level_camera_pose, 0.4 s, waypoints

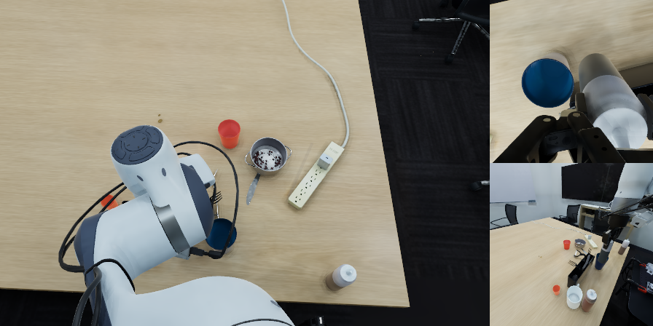R -135 716 219, 0 100 0, -97 0 25, 47. Camera 986, 1 89 46, 100 -1 0
R466679305500600500403500525047

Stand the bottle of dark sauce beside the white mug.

R437703304500600500403500526007
